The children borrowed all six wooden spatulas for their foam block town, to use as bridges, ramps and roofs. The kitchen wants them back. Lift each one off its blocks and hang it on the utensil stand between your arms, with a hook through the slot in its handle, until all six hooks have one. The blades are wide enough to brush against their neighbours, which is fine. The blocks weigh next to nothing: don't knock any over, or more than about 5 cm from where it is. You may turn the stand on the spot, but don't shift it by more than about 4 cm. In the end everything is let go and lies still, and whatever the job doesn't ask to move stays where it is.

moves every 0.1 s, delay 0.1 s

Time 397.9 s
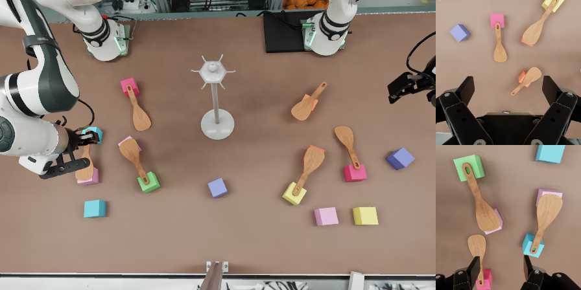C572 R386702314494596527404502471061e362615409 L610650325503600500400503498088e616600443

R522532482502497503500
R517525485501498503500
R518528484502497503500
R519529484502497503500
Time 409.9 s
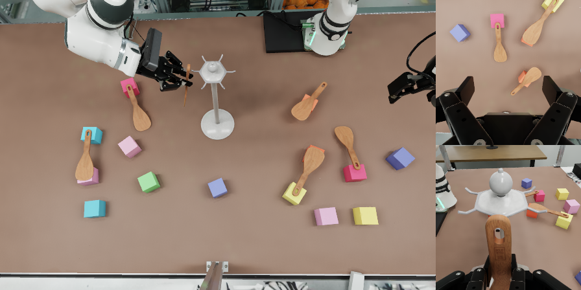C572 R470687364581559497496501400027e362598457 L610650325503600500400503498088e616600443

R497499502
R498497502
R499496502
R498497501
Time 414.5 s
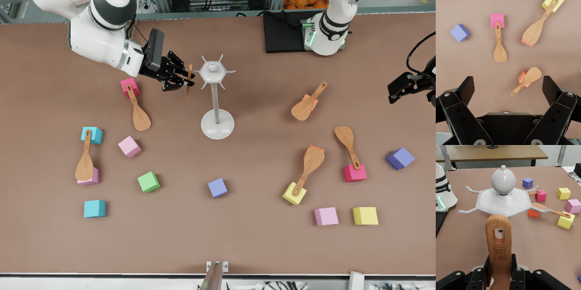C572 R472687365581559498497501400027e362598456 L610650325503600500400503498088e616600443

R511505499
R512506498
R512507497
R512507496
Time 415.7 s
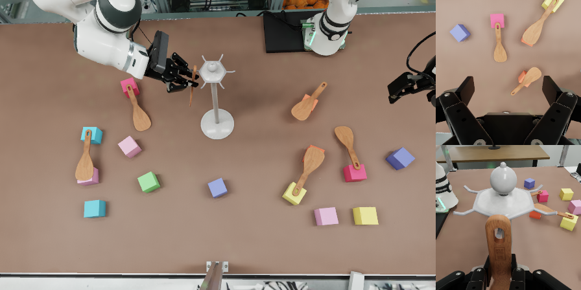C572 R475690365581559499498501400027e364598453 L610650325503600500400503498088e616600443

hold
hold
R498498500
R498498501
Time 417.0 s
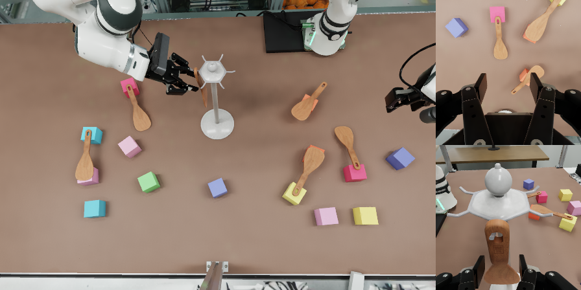C572 R475689363582558499498501400049e363598452 L612663324503600507400503497059e616601438

R475485506 L508538496503501501500
R471486507 L509537497
R463481508501501505500 L510541497502501502500
R458477509501503507500 L510544496502501502500
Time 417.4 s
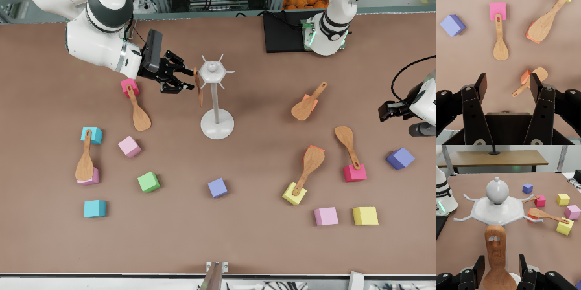C572 R471683362583556499498500400049e361598457 L614674323503599510400503496059e616602435

R457475510501504508500 L510543496503501502500
R459470511501506512500 L509545496503501502500
R461467511501508515500 L509547495503501502500
R466469510501509516500 L508544495502501502500
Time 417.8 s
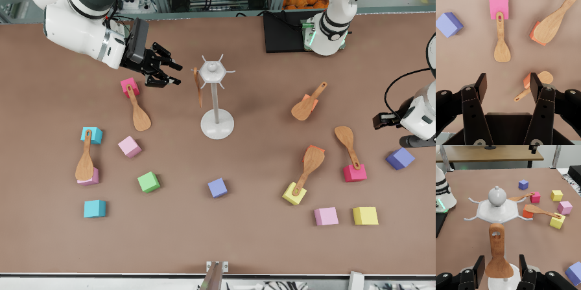C572 R461673362578563495494499400049e357598466 L617688322503599514400503496059e617603431

R478469509500511517500 L508545496502501502500
R489471506500512519500 L509545496502502502500
R497474503500511518500 L509542497502502502500
R509476500501511518518 L509543496502501502500
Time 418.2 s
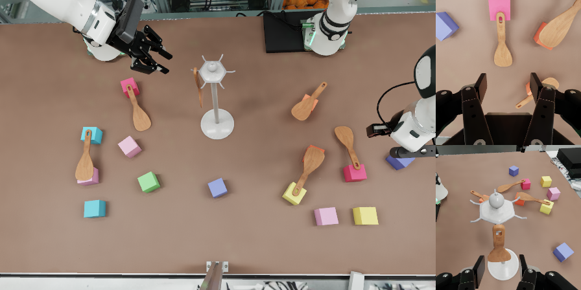C572 R458662364566574486484496401049e356600476 L619701321502599517400503496059e617606426

R516478496502512518518 L509545496502501502500
R519481494502512517517 L509542496502501502500
R528484492503512517500 L509544496503501502500
R534487490503513518500 L509545495503501502500
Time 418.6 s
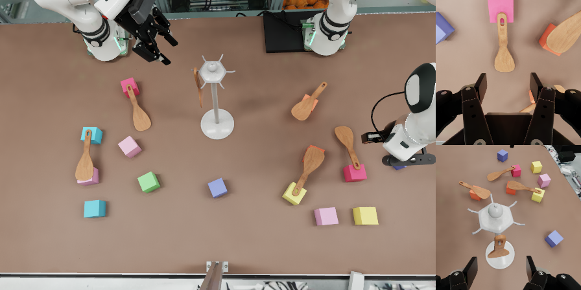C572 R463654366552583480475492404067e361600477 L621714320502598520400503496059e618609421

R535490487504512516500 L508543495503501502500
R539493486504512516500 L509545495503501502500
R539495485505513515500 L509546494503501502500
R537497484505512514500 L509542494502501502500
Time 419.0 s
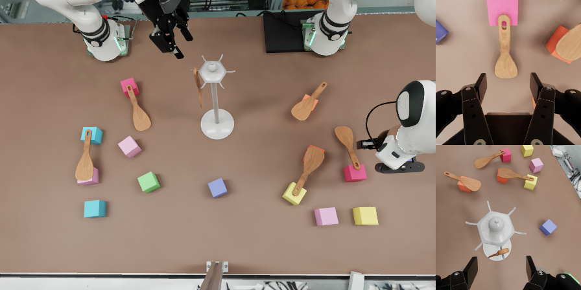C572 R474652366534591475465488407067e367600468 L623728320501597523400502496059e619613414

R536499485506513514500 L509543493503501502500
R532501485506513513500 L509541493503501502500
R529502486507512510500 L508538492504501502500
R522500486506509505500 L506526491502501502500
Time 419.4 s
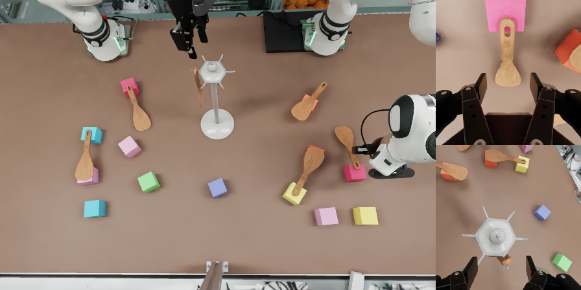C572 R482653366515595474457483411067e371601450 L625740320501596527400502496059e620618408

R518504487506508504500 L505522491502501502500
R513506490505508504500 L504518492502501502500
R511506494503508505500 L504516493502501502500
R510505495502507505500 L504515494502501502500
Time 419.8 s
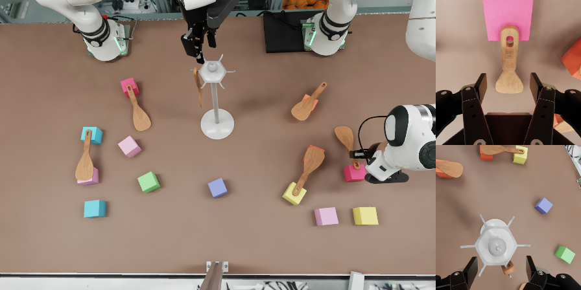C572 R486656364509597479453486413067e374604434 L626747319501596530400502496059e620622404

R507503494501506504500 L504512495
R504504493500505503500 L504509496
R502505492500504502500 L503508497
R500507491499504501500 L503507497
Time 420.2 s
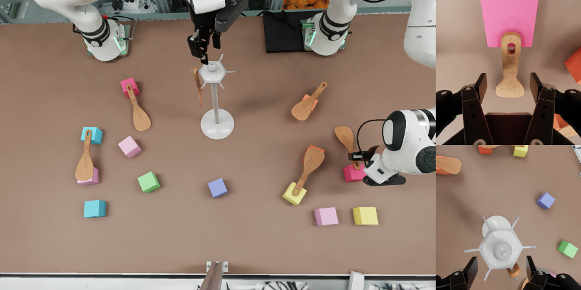C572 R488658365505598481451486414067e377607429 L627750319500595531400502496059e621624401

R500507492499504501500 L503507497501501502500
R500507492499504501500 L503507496
R500505492498503501500 L503506496
R500504493498503501500 L502504496
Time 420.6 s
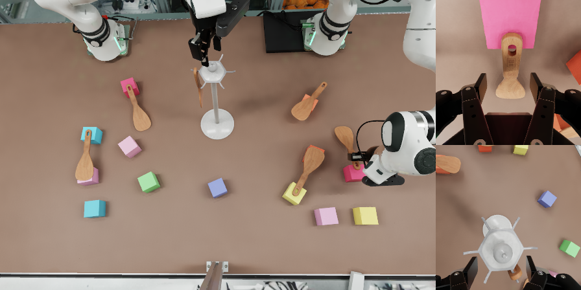C572 R488659364505598482450487414067e378608428 L627752319500595532400502496059e621625401

R499502493498503501500 L502502496
R499501493498503501500 L502501496
R499501492498503501500 L502500496
R499501492497503501500 L501500497
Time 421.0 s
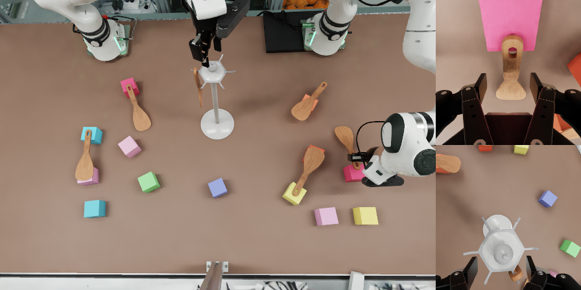C572 R488660364505598481450486414067e378608427 L627752318500595532400501497059e621626400

R500501494498502501500
R500500497
L498500501
R501498500 L498500501
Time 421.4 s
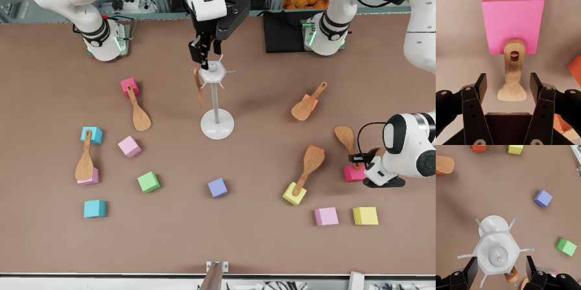C572 R488660363503598479449484416067e378608427 L628753318499595531400500497059e621626400

R501498500 L499499502
hold
hold
hold
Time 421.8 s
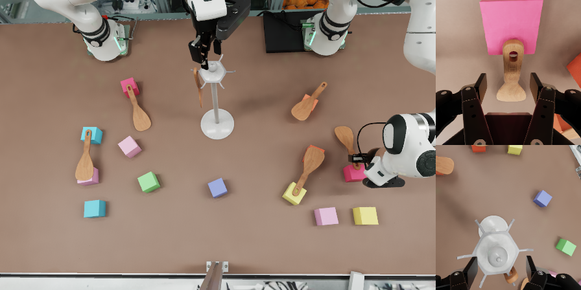C572 R488660362503598479448484416067e378609427 L627753318499595532400500497059e621626400

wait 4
R499504501 L499503502
R499509502 L499506504
R499518502 L498515508
R498526501 L497523512
R499527500 L497529513
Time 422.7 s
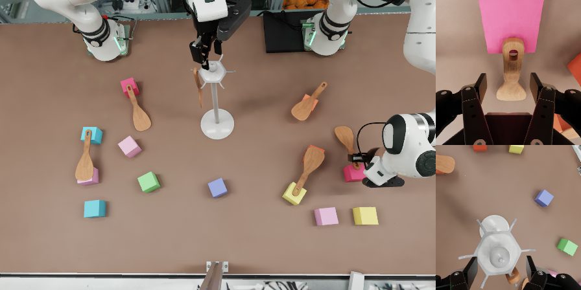C572 R489662363503598480449484416067e378609426 L627754319499594533400500497059e621627399

R498524499 L498531511
R498517499 L498525508
R498510498499501499460 L498519505
R498506498499501499460 L499515503497500500500
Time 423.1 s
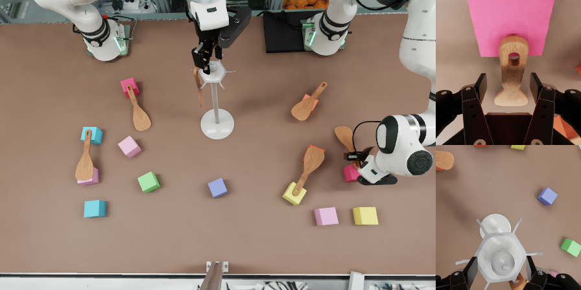C572 R489668364502598481449485415066e378609426 L627761322499594534400500497059e621628398

R498504498499500498460 L499510501497500500500
R498504498499500498460 L499507501497500500500
R498504498499500499467 L499506501
R497504500499500499469 L499505500
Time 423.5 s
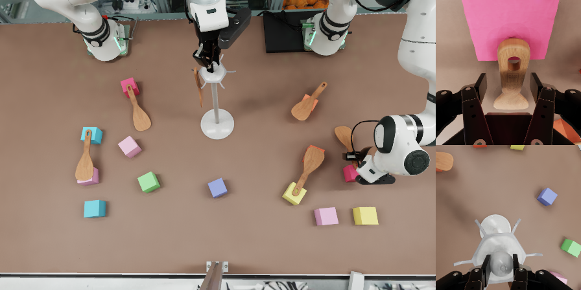C572 R489668363503598481448485416032e378609426 L627763323499594533400500497059e621628398

R497502501499500500469 L499505500
R496500501499500500469 L499504500
R496499501500498500490 L499504501
R496498501500495500490 L499502502
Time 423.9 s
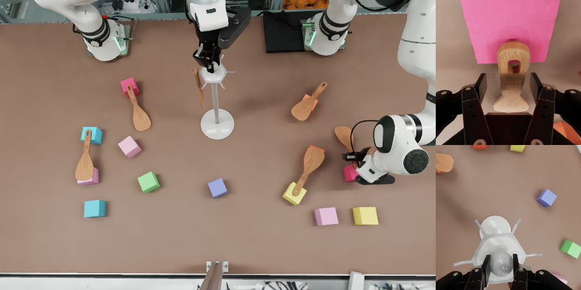C572 R489668363504598480448485416032e378609426 L627764322499595532400500497059e621628398

R496498501500490500490 L499500502499500500460
R495498501500484500490 L499498501500500500460
R495498502500479500490 L499497501500500500460
R494498503500475500490 L500496500500500500460
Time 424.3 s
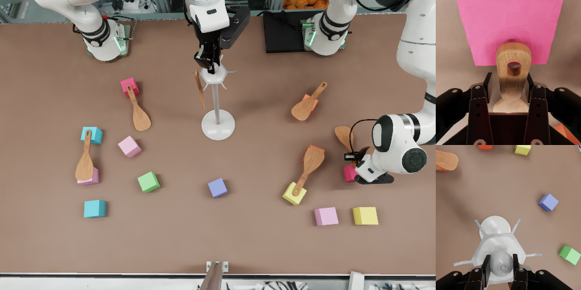C572 R490668362506598480459485410032e377608426 L627765323499595531400500497028e621628398

R494498504500473501490 L500496500500500500471
R493498505500472501490 L500496500500500500473
R494498505500471501490 L500497501500500500473
R494498505500471501490 L500498501500500500473
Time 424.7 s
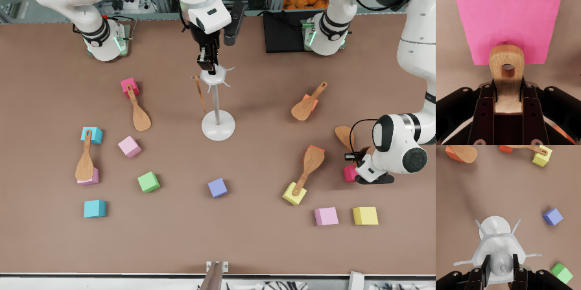C572 R489668361512598483484485402032e374607427 L627764322499595531400500497026e621628398

R494498504500471501490 L499499502
R494498504500471500490 L499500502
R494498504500471500490
R494498504500471500490
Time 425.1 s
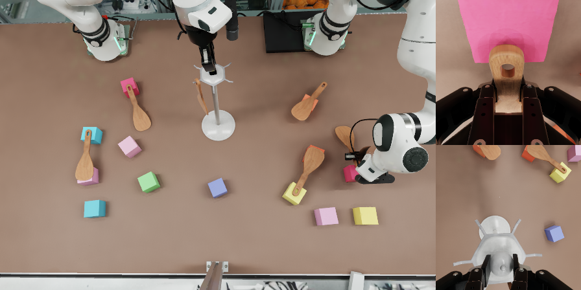C572 R489668361516598486512484402032e372606427 L627764323499595531400500497026e621628398

R495498504500471500490
R495498504500471501490
R496498504500471500490
R497497504501471500490
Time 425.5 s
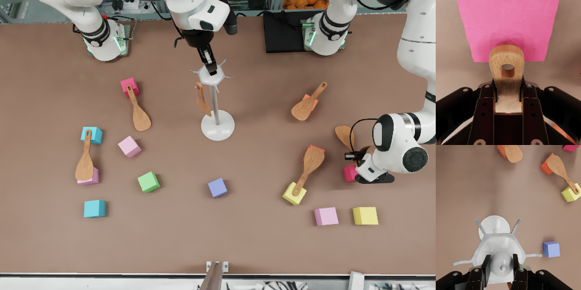C572 R488668361518598490539483409032e370606427 L627764323499595531400500497026e621628398

R498497503501470500490
R499497503502470500490
R499497503503470499490
R499497503504470499490
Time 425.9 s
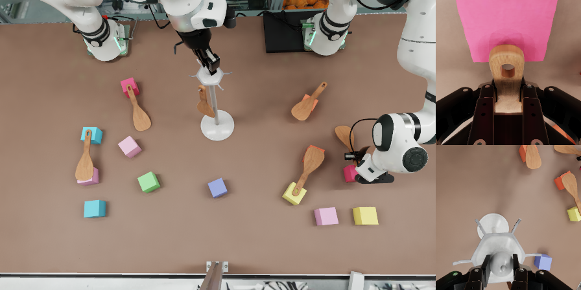C572 R487668361520598493563482424032e369606425 L626764323499595531400500497026e621628398

R499497503504472500490
R499497503505474500490
R500498504505479500490
R500499504504483500490
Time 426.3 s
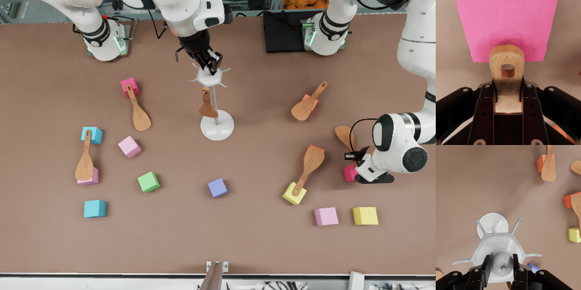C572 R487668361521598498579482441032e368608422 L626764323499595531400500497026e621628398

R500500504504489500490
R500502505503492501490
R499502505503494501490
R499502505503495501490
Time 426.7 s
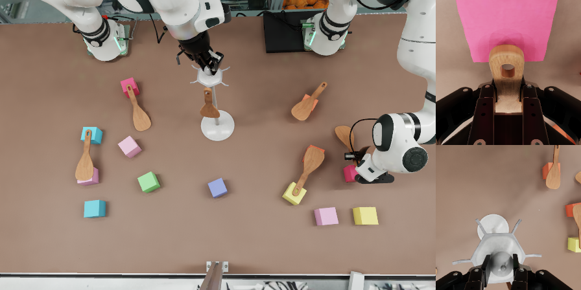C572 R487668361522598500582482446032e368609420 L626764323499595531400500497026e621628398

R499502504503496501490
R499502504503496501490
R499502504503496501490
R499502504503496501490
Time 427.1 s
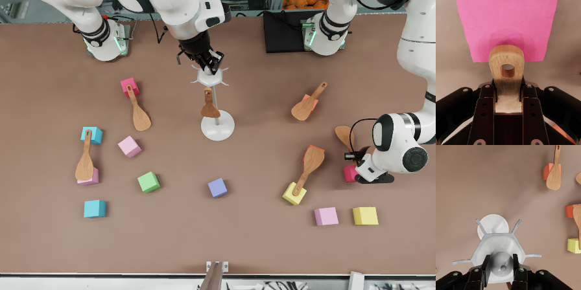C572 R487668361522598501583482447032e368609420 L626764323499595531400500497026e621628398

R498502504503497501490
R498502503503498501490
R498502503
R498502503
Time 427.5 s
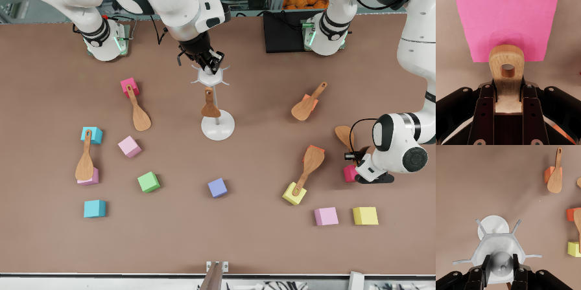C572 R487668361522597503584483448032e368609419 L626764323499595531400500497026e621628398

R498502502
R498502502
R498502502
R498502502
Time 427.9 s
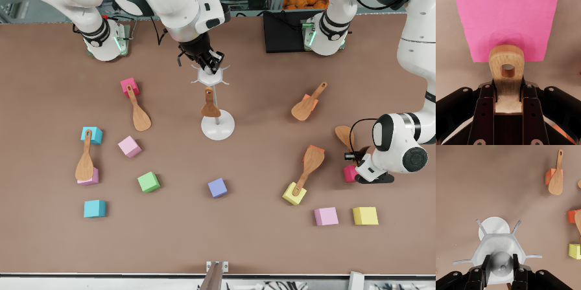C572 R487668362522597504584483448032e368610418 L626764323499595531400500497026e621628398

R498502501
R498502501
R498502500
R498502500
R498502500499500502535 L499495501
R498502500499500502535 L498491502
R498502500499500502535 L493486505500504500490
R501500498499501500526 L488482508501507500490
